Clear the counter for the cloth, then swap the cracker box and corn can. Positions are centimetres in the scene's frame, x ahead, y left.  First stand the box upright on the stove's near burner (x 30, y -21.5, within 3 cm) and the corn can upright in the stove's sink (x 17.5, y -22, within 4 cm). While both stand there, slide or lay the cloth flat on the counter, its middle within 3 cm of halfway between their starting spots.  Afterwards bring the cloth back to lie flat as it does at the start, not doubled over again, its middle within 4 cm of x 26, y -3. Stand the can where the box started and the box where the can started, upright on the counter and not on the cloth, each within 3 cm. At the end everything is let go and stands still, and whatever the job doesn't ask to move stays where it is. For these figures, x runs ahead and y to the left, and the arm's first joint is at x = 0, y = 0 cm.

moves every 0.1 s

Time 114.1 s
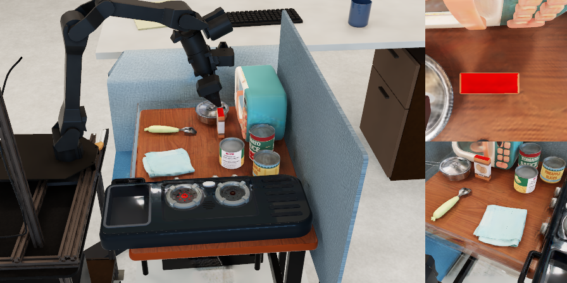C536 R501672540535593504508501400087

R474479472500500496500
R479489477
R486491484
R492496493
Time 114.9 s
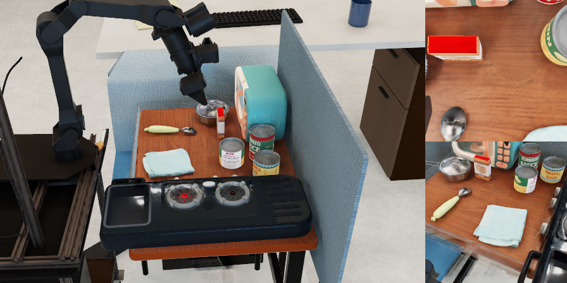C536 R493667532538592504508500400086

hold
hold
hold
hold
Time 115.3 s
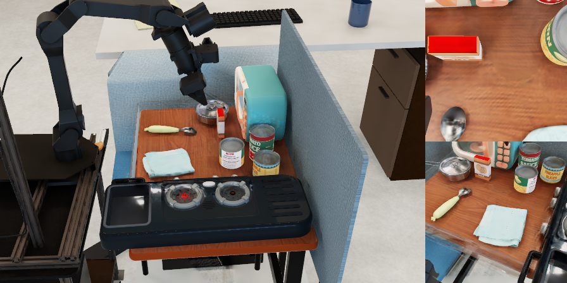C536 R493667532538592504508500400086

hold
hold
hold
hold
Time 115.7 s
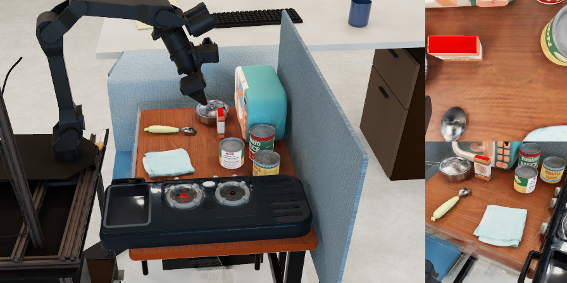C536 R493667532538592504508500400086

done
